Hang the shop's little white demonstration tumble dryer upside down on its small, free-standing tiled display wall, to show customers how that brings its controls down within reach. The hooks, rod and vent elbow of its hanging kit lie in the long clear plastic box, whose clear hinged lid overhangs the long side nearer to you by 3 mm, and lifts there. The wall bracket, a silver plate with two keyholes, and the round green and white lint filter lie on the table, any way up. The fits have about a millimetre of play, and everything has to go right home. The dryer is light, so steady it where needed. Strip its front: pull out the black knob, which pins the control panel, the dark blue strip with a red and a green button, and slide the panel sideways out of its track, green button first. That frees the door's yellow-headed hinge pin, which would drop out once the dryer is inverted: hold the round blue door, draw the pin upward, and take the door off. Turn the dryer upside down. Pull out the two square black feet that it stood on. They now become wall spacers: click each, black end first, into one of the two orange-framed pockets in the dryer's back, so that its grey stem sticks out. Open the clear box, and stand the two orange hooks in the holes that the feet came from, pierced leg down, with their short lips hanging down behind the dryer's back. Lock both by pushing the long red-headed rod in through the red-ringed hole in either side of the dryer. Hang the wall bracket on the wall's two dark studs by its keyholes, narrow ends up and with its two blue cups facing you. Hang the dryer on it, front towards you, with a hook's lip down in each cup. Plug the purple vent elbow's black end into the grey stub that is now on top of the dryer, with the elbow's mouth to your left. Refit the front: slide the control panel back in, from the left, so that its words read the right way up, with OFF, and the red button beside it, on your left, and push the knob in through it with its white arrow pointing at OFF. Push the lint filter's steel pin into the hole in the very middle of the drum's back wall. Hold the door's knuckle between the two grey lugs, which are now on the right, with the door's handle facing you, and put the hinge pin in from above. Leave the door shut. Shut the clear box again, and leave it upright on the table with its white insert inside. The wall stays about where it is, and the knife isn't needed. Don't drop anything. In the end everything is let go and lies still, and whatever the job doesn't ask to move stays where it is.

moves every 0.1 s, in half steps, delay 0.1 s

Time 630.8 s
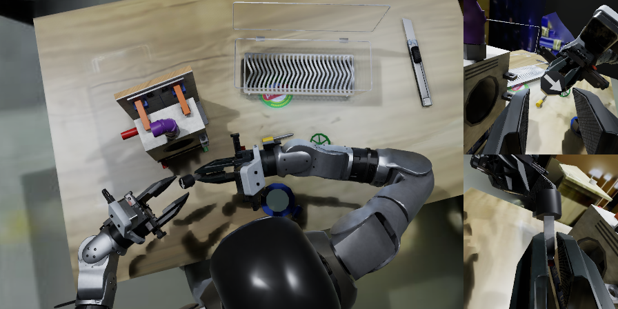C580 R478698274402511485482458589008e569691272 L474694269577492563561481423034e439685196

L509500505
L511500506
L511500506
L511500506
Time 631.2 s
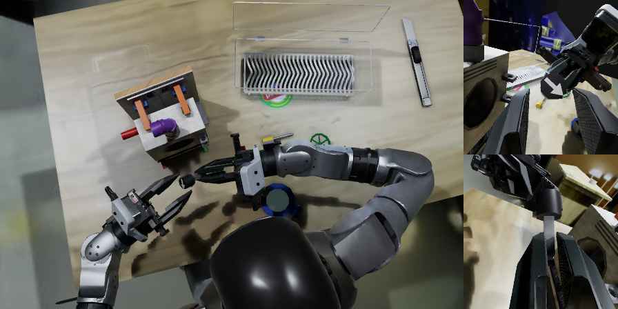C580 R478698274402511485482458589008e569691272 L475694271577493563561481423034e439686197

L508500507
L508500507
L507500505
L504500501
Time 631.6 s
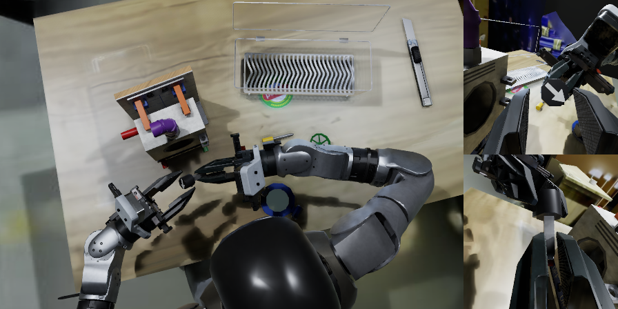C580 R478698274402511485482458589008e569691272 L476694272578493563561481423034e438687198

hold
hold
hold
L501500498500500500467
L500500500500500500467
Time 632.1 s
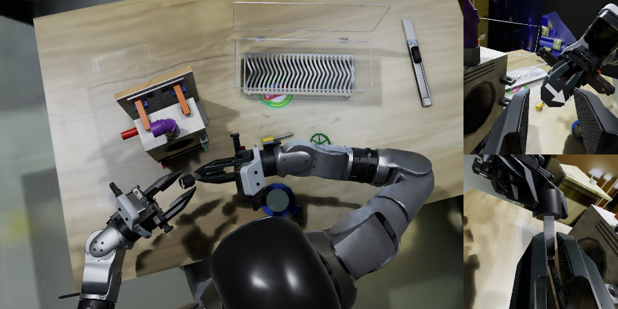C580 R478698274402511485482458589008e569691272 L476694272577493563561481423027e439687198

L500500500500500500481
L501500498500500500482
L501500498500500500482
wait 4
R498500499500500500514
R500500500500500500512
R500500500500500500509
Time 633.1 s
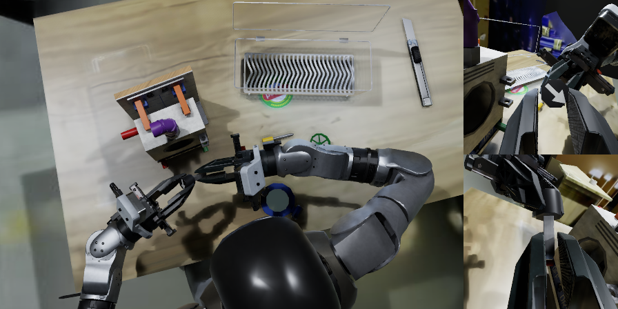C580 R478698274402511485482458589013e569691272 L477694272577493563561480423020e439687198

hold
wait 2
R510498502
R520498503
R528496504
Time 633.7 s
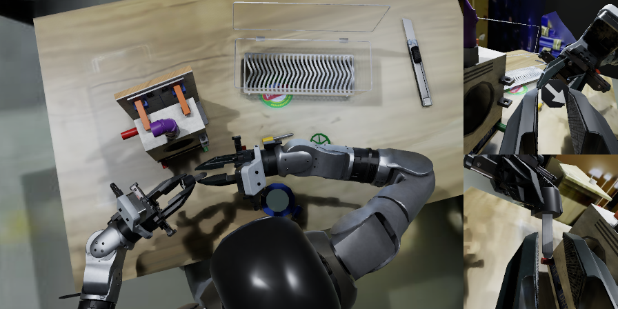C580 R479699274402511486482457589018e570691272 L477694272578493563561480423020e439687198

R528492504
R528492504
R526492505
R524494505
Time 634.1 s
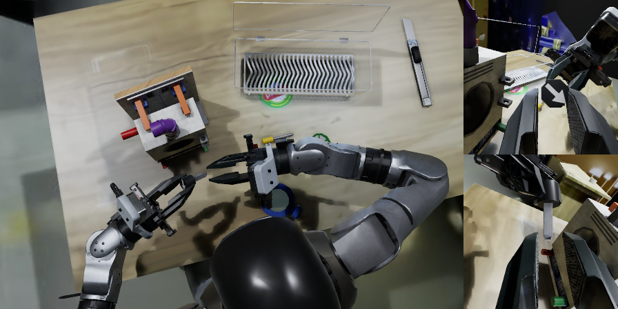C580 R485698274402512485482457588018e574687270 L477694272578493563561480423020e439687198

R519496505
R515496506
R513496505
R514498507
